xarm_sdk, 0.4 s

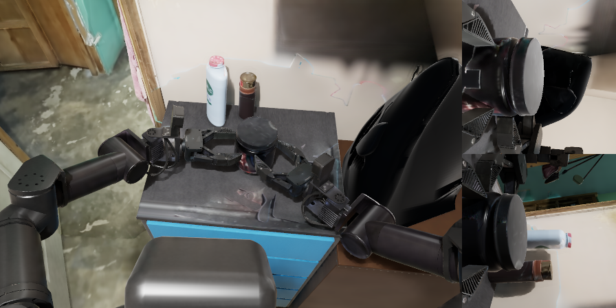R 549 -94 104, 71 70 -9, 69 -71 -10, 85. L 567 -19 90, 19 -97 -17, -97 -21 12, 80. Camera 0 -48 867, 57 5 -82, 10 -100 0
right.set_servo_cartesian([549.3, -93.6, 103.9, -132.3, -82.6, -3.3])
right.set_gripper_position(698)
left.set_servo_cartesian([566.7, -19.2, 89.9, 144.7, -78.3, -43.0])
left.set_gripper_position(662)

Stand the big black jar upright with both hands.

right.set_servo_cartesian([548.2, -91.8, 98.7, -131.4, -85.5, -3.9])
right.set_gripper_position(649)
left.set_servo_cartesian([564.9, -27.4, 85.4, 156.8, -79.9, -56.1])
left.set_gripper_position(614)
